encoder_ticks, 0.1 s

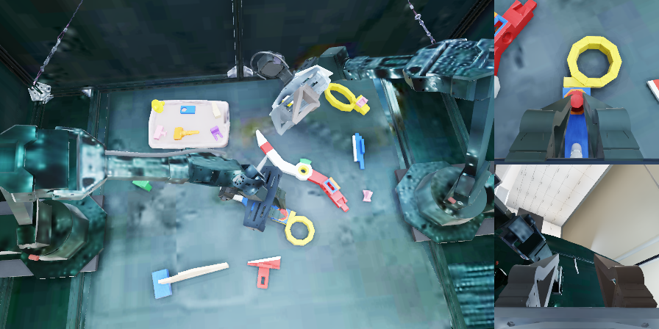R joints -46 29 11 94 114 -64, 129 -75 247, -83 46 32, 2 -54 84, 44. L joints 7 27 8 -31 30 -126, 3 -67 41, -21 -48 -85, -91 41 0, 13. Camera -168 27 795, 37 -3 -93, -9 -100 -1
1521,2382,2174,3120,3350,1316,44,2133,2359,2144,1691,2386,615,13

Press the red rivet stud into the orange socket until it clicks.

1521,2382,2174,3120,3350,1316,44,2132,2370,2153,1686,2376,626,0
